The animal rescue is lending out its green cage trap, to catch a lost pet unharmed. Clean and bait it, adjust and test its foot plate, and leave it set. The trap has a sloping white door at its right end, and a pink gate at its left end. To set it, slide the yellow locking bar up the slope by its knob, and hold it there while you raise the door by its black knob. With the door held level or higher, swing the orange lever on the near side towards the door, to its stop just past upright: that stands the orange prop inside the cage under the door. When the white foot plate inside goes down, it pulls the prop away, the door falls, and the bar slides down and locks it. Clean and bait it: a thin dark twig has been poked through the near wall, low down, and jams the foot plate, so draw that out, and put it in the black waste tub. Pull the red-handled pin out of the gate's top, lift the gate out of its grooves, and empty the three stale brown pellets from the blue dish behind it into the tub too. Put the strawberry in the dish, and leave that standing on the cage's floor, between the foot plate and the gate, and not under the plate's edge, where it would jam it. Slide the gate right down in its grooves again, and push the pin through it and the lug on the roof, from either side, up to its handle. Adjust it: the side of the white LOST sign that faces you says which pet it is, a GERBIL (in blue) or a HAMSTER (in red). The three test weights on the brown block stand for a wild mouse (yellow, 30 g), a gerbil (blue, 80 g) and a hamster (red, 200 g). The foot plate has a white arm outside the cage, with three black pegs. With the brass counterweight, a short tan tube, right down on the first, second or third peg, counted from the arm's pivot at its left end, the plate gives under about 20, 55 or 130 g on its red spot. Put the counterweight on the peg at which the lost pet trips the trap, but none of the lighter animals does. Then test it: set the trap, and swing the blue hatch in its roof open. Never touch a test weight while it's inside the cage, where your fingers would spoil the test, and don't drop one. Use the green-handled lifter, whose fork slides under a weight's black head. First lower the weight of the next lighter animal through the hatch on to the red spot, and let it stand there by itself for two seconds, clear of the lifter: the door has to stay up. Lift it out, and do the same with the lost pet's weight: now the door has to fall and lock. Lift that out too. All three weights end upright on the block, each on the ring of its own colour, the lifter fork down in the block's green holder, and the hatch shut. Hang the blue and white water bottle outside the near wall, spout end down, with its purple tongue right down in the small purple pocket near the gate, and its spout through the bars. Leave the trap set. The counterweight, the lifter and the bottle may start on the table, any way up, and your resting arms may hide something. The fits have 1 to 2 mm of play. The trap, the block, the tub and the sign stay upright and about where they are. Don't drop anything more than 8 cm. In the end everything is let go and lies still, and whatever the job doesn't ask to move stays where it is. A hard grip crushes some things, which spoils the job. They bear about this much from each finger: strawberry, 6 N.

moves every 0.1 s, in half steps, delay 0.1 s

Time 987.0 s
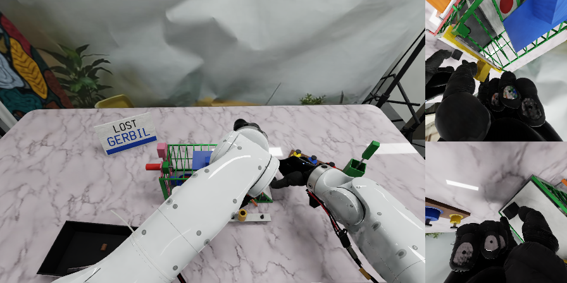C547 R549642346439579505491500400037e586582231 L528615344524597501496500600015e460581249

R494508499498500500468 L494488501
R500502500500500500489
R500502500500500500494
R500502500500500500494
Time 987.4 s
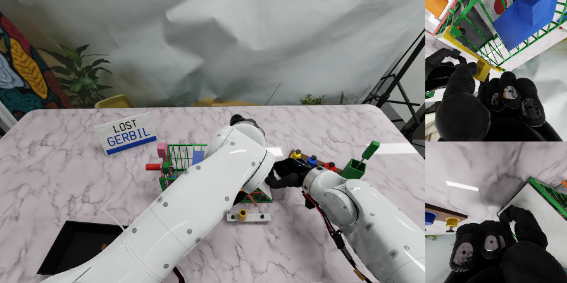C547 R548644346439579505491499400017e584583232 L527613344524597501496500600015e458581249

R500502500500500500494
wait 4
R514486500500500486490
R526470500500500474490
R538444501500498460490
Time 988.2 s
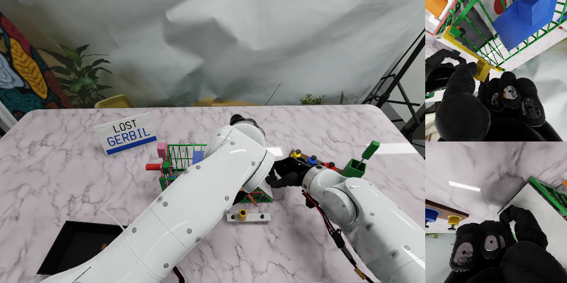C547 R549642346443582505491500400017e586582232 L527613344524597501497500600015e458581249

R543426502501498449490
R535414501503498445490
R526408500504498445490
R512410500503498449490
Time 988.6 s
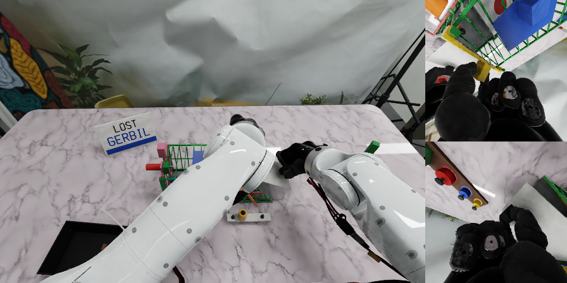C547 R557628346476597505491503400017e591578233 L527613344524597501497500600015e458581249

R502414502503498451490
R494434501503498463490
R490450501500498474490
R494474501500498488490 L504504499
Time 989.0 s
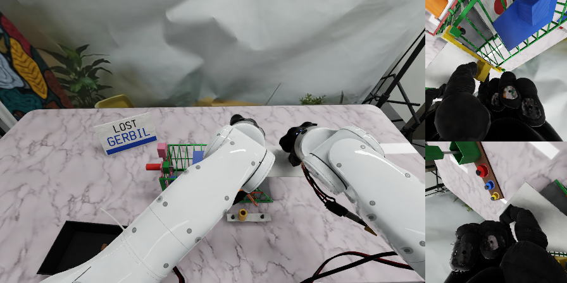C547 R558614346506600506493507400017e593575238 L527613344524597501497500600015e458581249

R496490503 L506508499
L506508499500500500524
L504504499500502500524
L502504500498502502515
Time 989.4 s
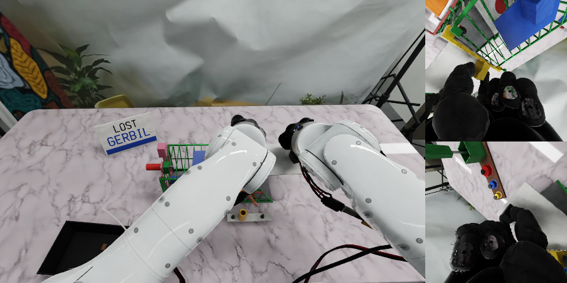C547 R558612346509599506494507400017e592574239 L528613345524597501497499600025e459581249

L498508498
L497508496
L497510496
L497508496
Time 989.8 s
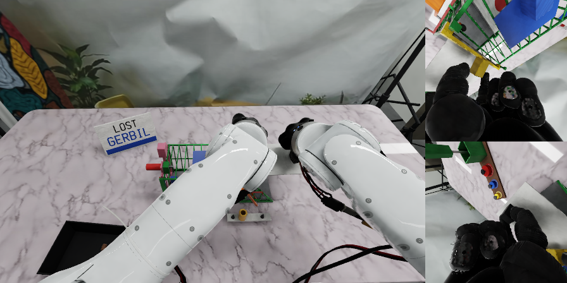C547 R557612346509599506494507400017e592574239 L528612345524597501497500600033e459581250

L492482497
L485454496502502500500
L483446492512514500500
L480456487521526503500
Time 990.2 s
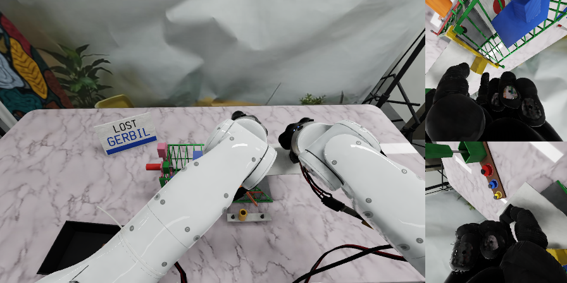C547 R557612346509599507494507400017e592574239 L527608344523597501500499600033e456582250

L475478477527536506500
L472486472531542508500
L467498468532542510500
L467504468532542510500
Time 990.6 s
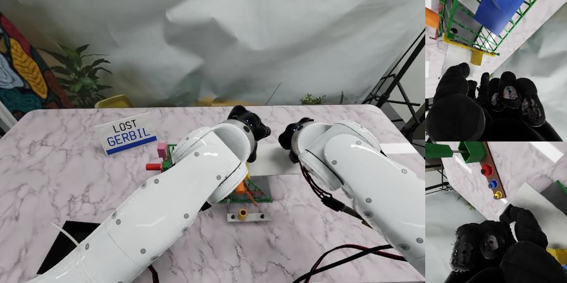C547 R557612346509599507494507400017e592574239 L524601339522596515527479594033e442585246

L469512468532544510500
L468516470532544512500
L468524470532542512500
L470528470534542509500
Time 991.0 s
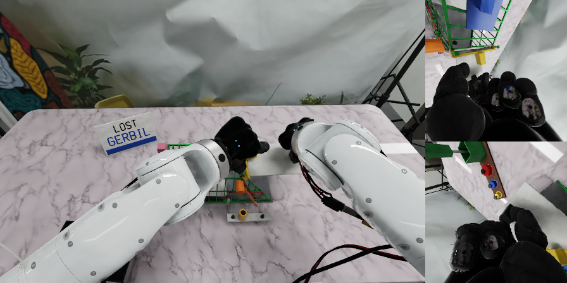C547 R557612346509599507494507400017e592574239 L520602333525592530556461574033e425584243

L473534467534542509500
L473538467532542512500
L478538469532542512500
L482536470534542509500
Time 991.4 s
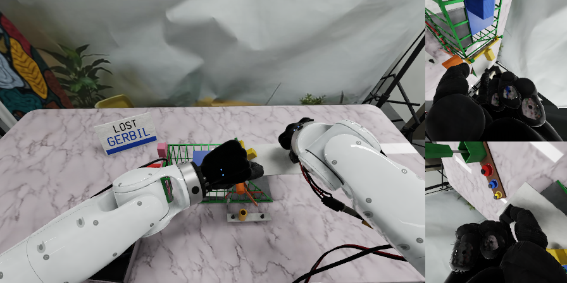C547 R557612346509599507494507400017e592574239 L518607326532585543577450541033e413580242

L486534470532540510500
L490532469529536508500
L498528486519524505500
L505532503511512505500
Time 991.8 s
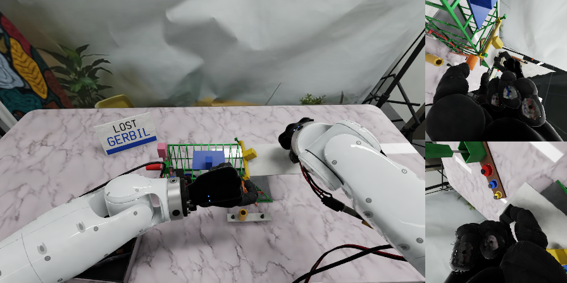C547 R557612346509599507494507400017e592574239 L516613319541576550586449507033e410577244

L515528518506504501500
L519530522
L514518514500500500481
L507504505500500500481
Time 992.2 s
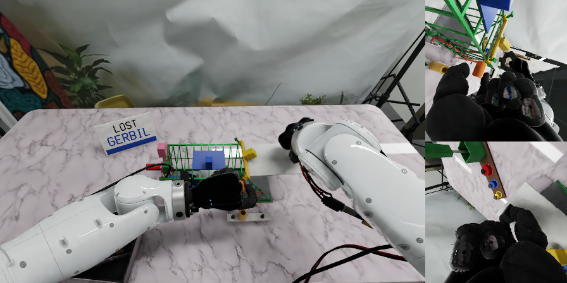C547 R557612346509599507494507400017e592574239 L518619321542575551587450503029e413577246

L502496502500500500491
hold
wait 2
L513494504500500512500
L527488504499500524500
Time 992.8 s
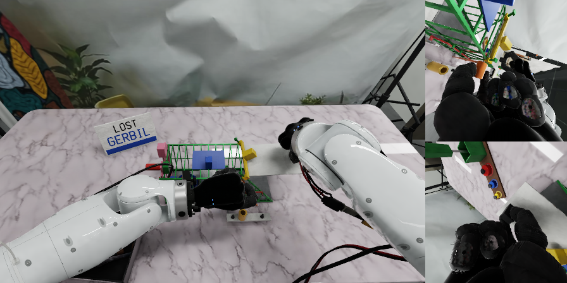C547 R557612346509599507494507400017e592574239 L519619322541576551587451503017e415577248

L545484504501500538500
L553484505502500544500
L557486504502500546500
L557490504500500546500
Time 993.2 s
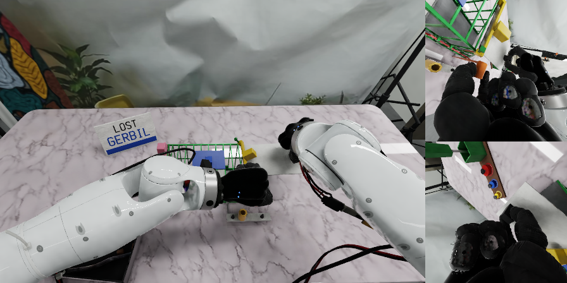C547 R557612346509599507494507400017e592574239 L528616322520584550597476503017e420574254

L547494504501500536500
L537498503502502526500
L521500503500502512500
L508500503
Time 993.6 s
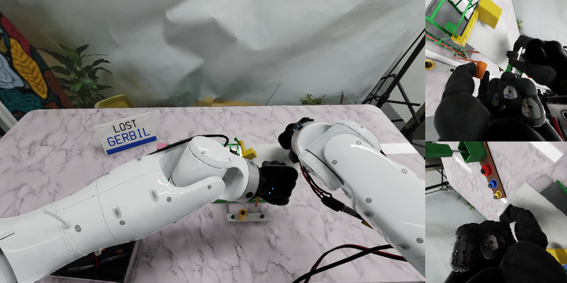C547 R557612346509599507494507400016e592574239 L536616322500587550600498503017e430572261

hold
hold
hold
R502510500499500506490
R504520499500500512490
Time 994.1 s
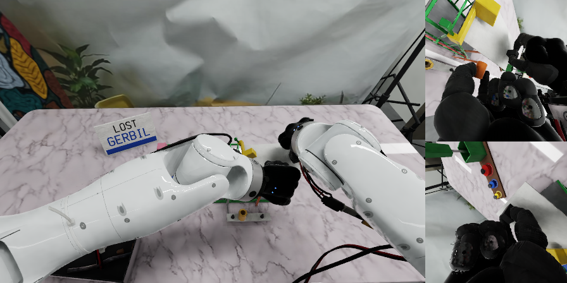C547 R557612346509599507494507400016e592574239 L536616322500587550600499502017e431571262

R504516497499500508523 L500500502500498500525
R502508498498502502523 L500500500500500500525
R502504498498502500515 L502500498500500500513
R502504500
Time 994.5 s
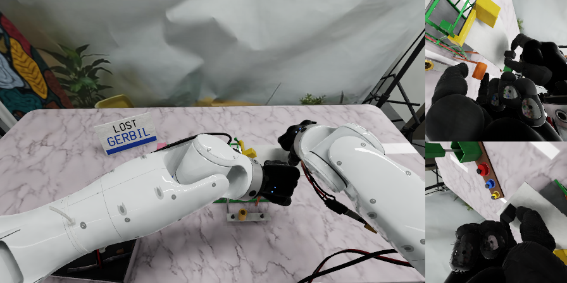C547 R557614346504600507494507400032e593575238 L536616323499587550600499503036e431571262

R504504499
R504502499
hold
R502482498 L503482490
R499462496 L501464480
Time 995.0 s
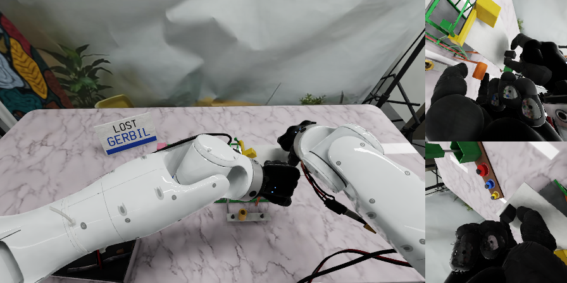C547 R557614346504600506493506400033e593574238 L536615322499587550600500503037e431571262

R500450500 L501458478
R502452502 L498464482
R502472502 L499480490
R502486502 L498492498
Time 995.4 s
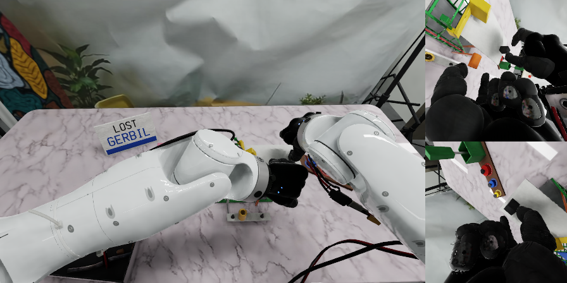C547 R557606346504600506493506400033e594573239 L537608318499587550600499503037e430571262

hold
hold
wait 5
R529498508500506498500 L471490508506500501500
R557496514498512498500 L442478516512498500500
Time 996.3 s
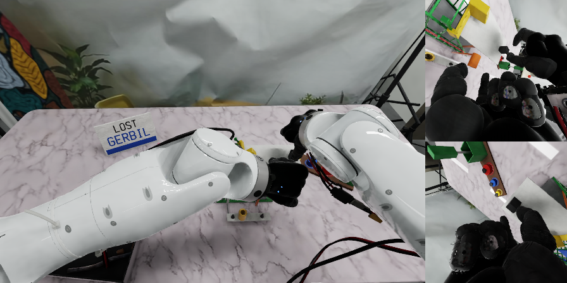C547 R558605346505600506493506400033e594572240 L536608318499586550600499503037e428571261

R596492525495522495500 L399480532518496501500
R618488532495526493500 L375486542523496503500
R628486537495528493500 L364506553525494505500
R630486537493530493500 L370520556525494505500
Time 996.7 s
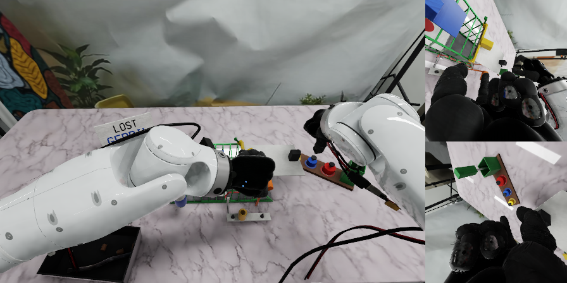C547 R576604350509600502479503402033e596569242 L518604324498579561600499504037e414568258

R630486537493530493500 L401528546517494504500
R630484537495530493500 L430528536510496503500
R624484535495528495500 L466516519506498501500
R614486533495526495500 L485510506
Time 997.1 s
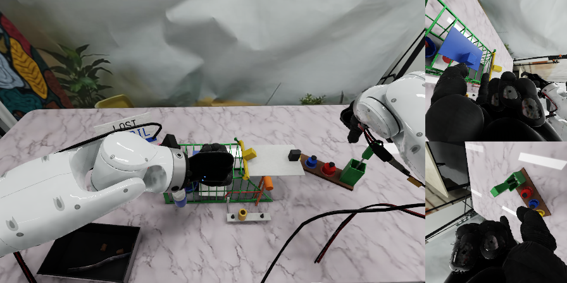C547 R602602357513599494460500409033e596564248 L501607333496571570600499507037e403564253

R584488527497520496500 L500504500
R557490520497514496500
R524496513498506498500
R505498507
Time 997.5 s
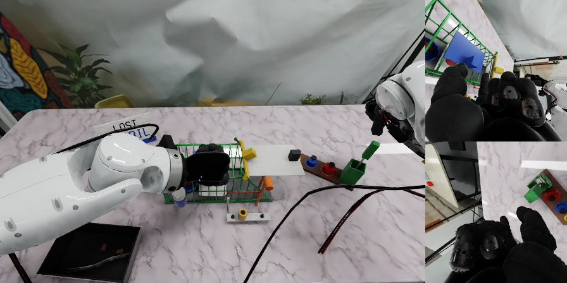C547 R618601361515598490448499414033e594559255 L500608333495571570600500507037e403564253

R494500503
R496500501
hold
hold
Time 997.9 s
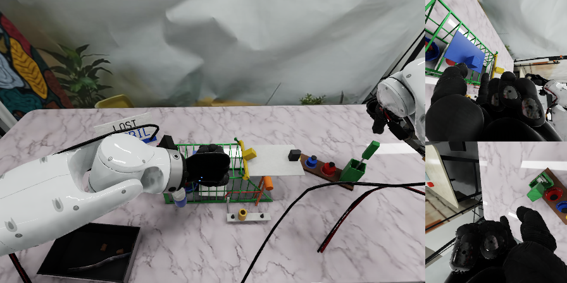C547 R619600361515598490448499415033e594559255 L500608333495571571600500507037e403564253

hold
R492500487508500511500 L499510510
R486496472513500520500 L497522523
R489500453518500530500 L496528527
R486506443521502535500 L498526529
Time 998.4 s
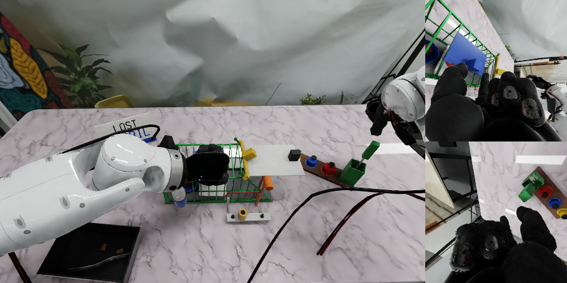C547 R615600358504600496449499414033e597561250 L500611336495571571600500507037e404565254

R495514452518502528500 L500514516500500500473
R502518467513502518500 L501504506500500500473
R504512483505502509500 L502494502490500499488
R505504493 L501488506480500499500
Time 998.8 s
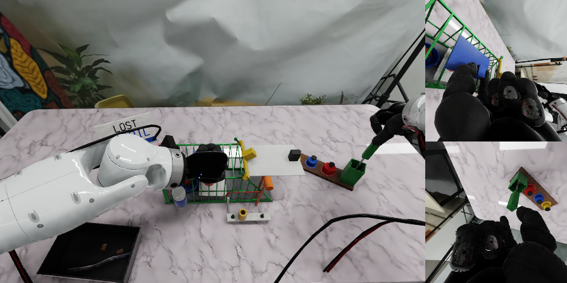C547 R613602351486599507448499414033e603565238 L499614338495572570600500508016e406565256

R504498499 L501480510467500498500
R504496499 L502476514460500500500
R504496499 L501472520455500498500
R502496500 L501470524455500498500
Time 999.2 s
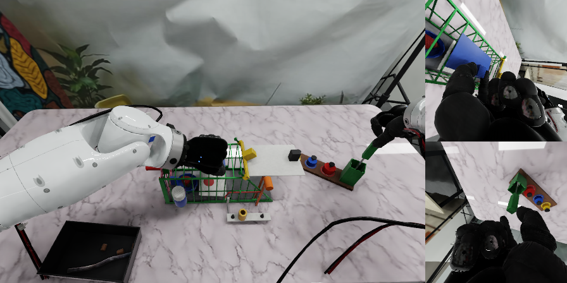C547 R614603351485599507448499415033e603566237 L499611339495587549600501507016e410561261

L502472528460500500500
L502474528464500499500
L502480526474498500500
L501484522482498500500
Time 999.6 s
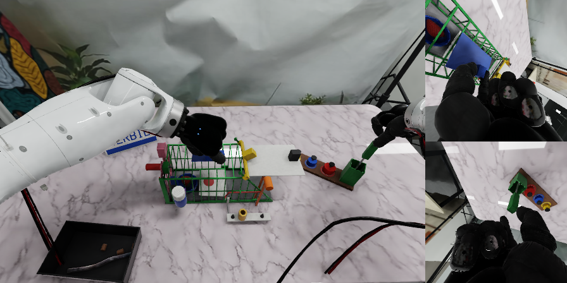C547 R614602351485599508448499415033e603566237 L499608343497598522600502506016e419555270

L502492512490498499515
L501496506498500500515
L500500500500500500508
L500498500
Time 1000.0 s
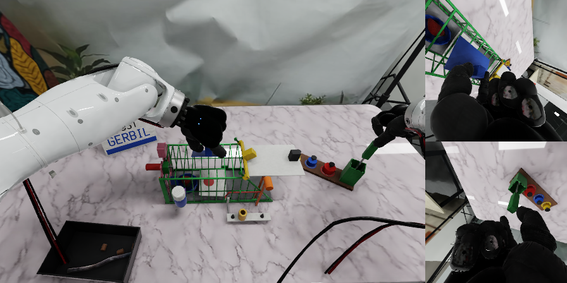C547 R614602351485599508448499415033e603566237 L499607345496599516600503507024e422553272

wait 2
L501492480508490501500
L502484459516480502500
L495494434518478501500e423546436
L488508425520474501500e424542430
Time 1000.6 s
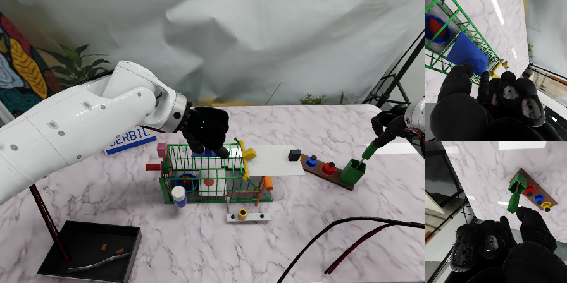C547 R614602351485599508448499415033e603566237 L500604341493597523599503517025e417558267

L482528440521474505500
L487540453519476503500
L493548479514480502500
L499552494512484500500
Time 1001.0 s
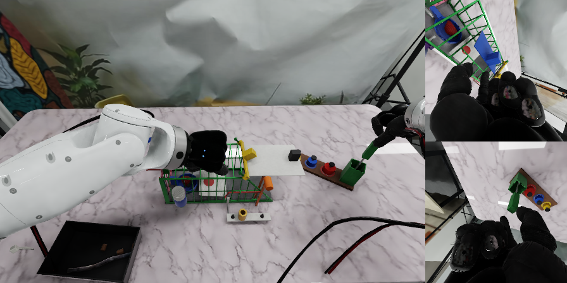C547 R614602351485599508448499415033e603566237 L497608332485592536594501535025e407565256

L500536500506490501500
L503518494
hold
hold
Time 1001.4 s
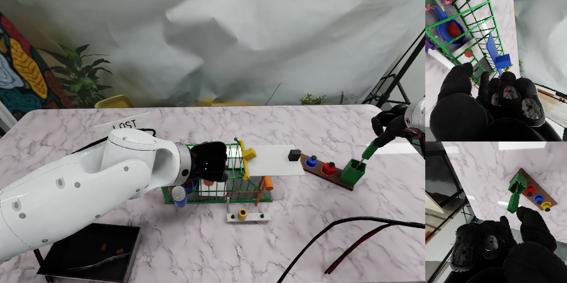C547 R614602351485599508448499415033e603566237 L497614332483591539591500541025e408568253

hold
R498518502 L499500518
R495536505500498500500 L499500538
R492550503500496502500 L498484545
R490550501 L501472536
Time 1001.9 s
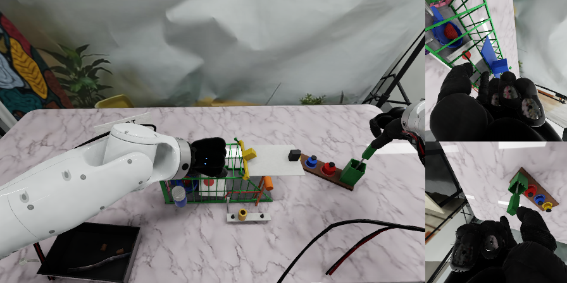C547 R614606351485598509448500414033e602566237 L497614336483591538591500541025e409568255

R494532499498498500472 L501460538
R494516499498498500472 L498456547
R498504500500498500490 L498464559
R498502502500498500494 L499476567
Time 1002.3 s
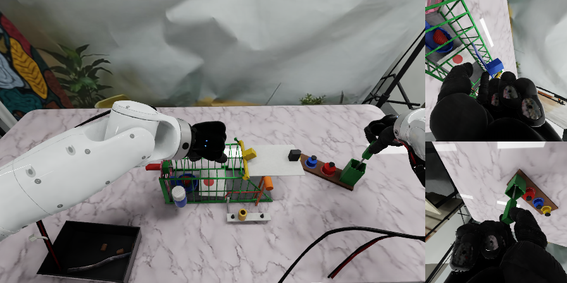C547 R613611351484598508450499414016e601568236 L497608344483591538591500540025e412565260

R498502500500500500494 L499488549
R498504500500500500494 L500492530
L500490502
L500482484
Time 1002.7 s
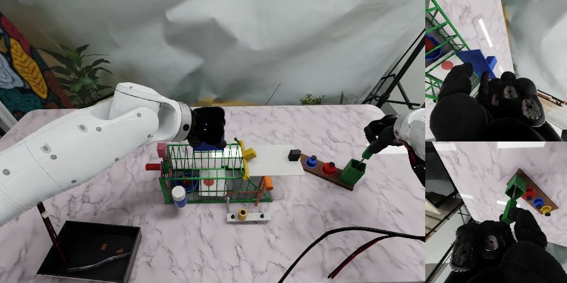C547 R613611351484598508450499414016e601568236 L496605352483591538591500541025e415562264

L502472467
L499470464
L499482476
L499494492e488492500
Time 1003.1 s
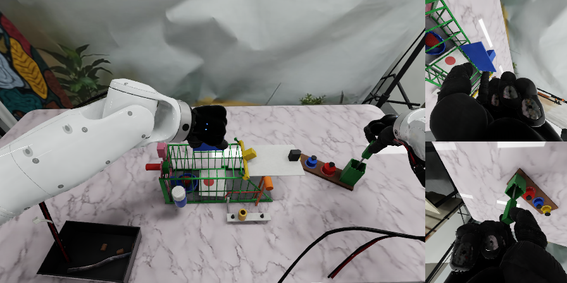C547 R613611352484598509450499414016e601568236 L497600346483591539591500541025e413562262

Le492490503
L496498503
L496498503
hold
